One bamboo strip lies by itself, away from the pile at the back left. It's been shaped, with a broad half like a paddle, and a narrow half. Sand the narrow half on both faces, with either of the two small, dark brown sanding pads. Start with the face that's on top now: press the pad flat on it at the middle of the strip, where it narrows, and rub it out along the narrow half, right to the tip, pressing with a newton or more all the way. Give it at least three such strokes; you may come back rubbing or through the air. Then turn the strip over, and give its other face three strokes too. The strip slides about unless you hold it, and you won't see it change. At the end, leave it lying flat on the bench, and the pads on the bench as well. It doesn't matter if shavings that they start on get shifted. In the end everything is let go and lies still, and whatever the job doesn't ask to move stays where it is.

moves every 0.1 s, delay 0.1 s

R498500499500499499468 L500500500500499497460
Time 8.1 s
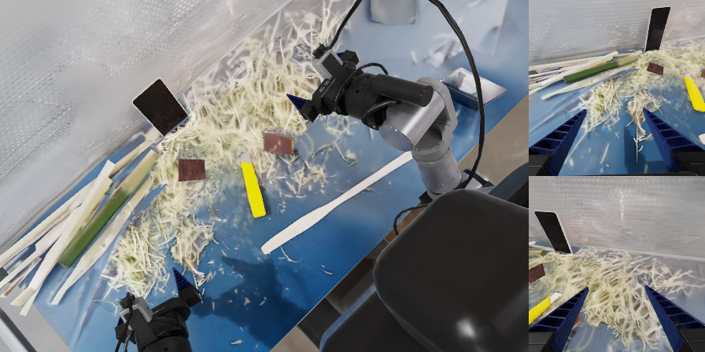C580 R516711345435556551560498580104e597709276 L437715235462559571588500548103e504689138

R496500497499497498469 L501500501500497493460
R488499491499494496481e504494527 L503498504500494486470
R482498487499493494500e502491535 L506496506500492480489
R471500480499491493500 L512495510499489476500
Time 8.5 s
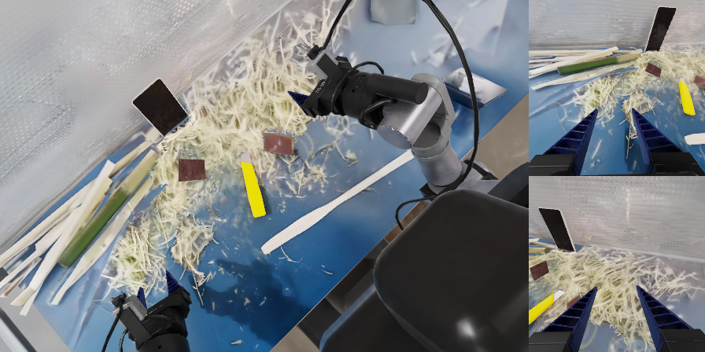C580 R514711343434559547557497582073e597708281 L439716236467565569583485553062e498689140

R464500475498490493500 L518497513498486472500
R460503471498489493500e475487529 L526499517497485472500
R458504471498489493500e477484530 L530501517496485473500
R459508471498489493500 L537503517495485475500
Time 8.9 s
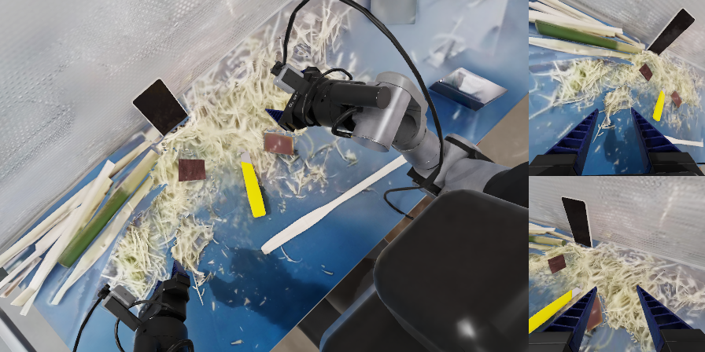C580 R499712333435567536544495590073e588704292 L447715241482577561557458571061e484689148

R459508470498489494500 L539505517493484475500
R460511470498490494500e472484515 L544507517492484476500e474493522
R460512471498490494500e474481518 L546509517492483478500e476492520
R461514473499489494500 L549512515491484480500
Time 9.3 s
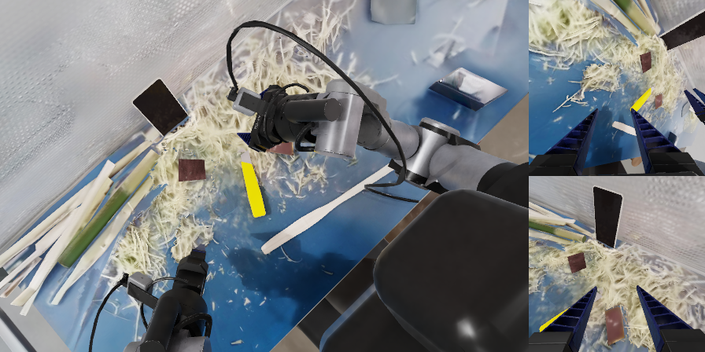C580 R482715321436573524530495595073e576698298 L464718248498587550518451585061e474689159

R461516472498489494500 L552513516490484480500
R461518472498490495500 L553513516489484480500e490505533
R462519473498490495500e472478507 L553514515488484481500e491502531
R465521473498489495500e474476509 L552516513487484483500
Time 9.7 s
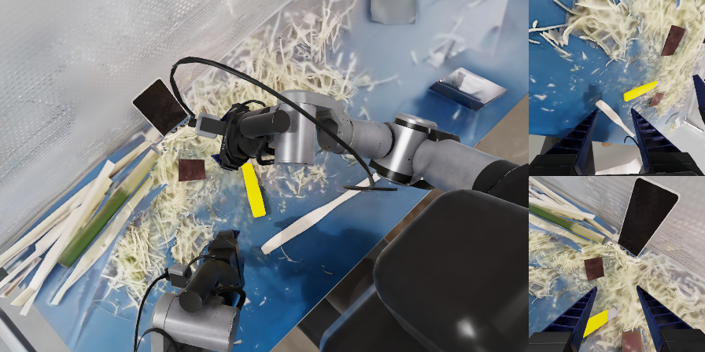C580 R466722309438578512515496599073e564692299 L485724254514592538481465592061e470692172

R468520480499490495500 L554517513487483484500
R474519481498491495500 L546515510487484486500e504507529
R479515485498492496500 L538512508487486487500e498501523
R488510492499494497500e488482507 L521507505491491492500
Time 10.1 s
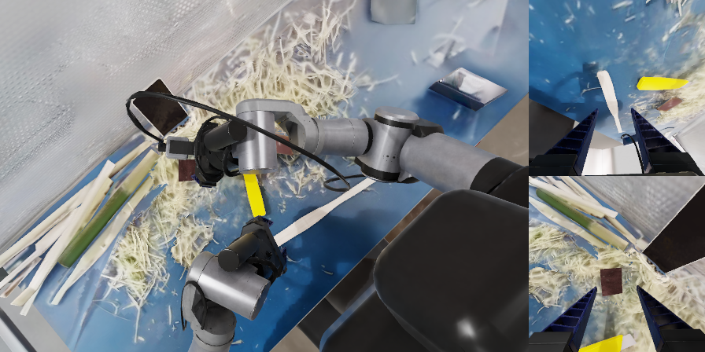C580 R453729300442582501500498600073e555684299 L505730258527593525453490588061e472696184

R494506496499496498500e494483512 L512503502494495495500
R499503503 L503502500497497497500e493494502
Le492493498
hold
